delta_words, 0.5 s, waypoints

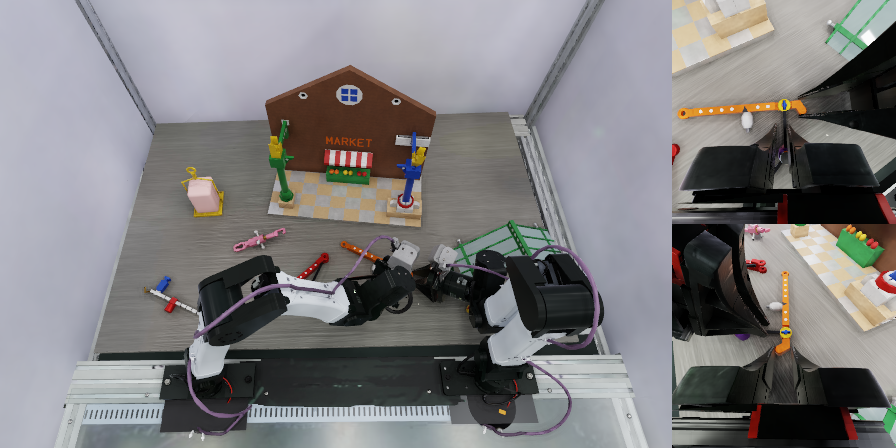R 168 947 395, -84 28 47, 48 -1 88, 24. L 121 942 384, 45 57 69, 84 -2 -54, 12. Camera 966, -2 87 50, 100 2 0

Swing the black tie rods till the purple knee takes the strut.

R near 1 tipaway 0 close 24 L left 10 up 4 away 6 cw 16 tipleft 2 open 1
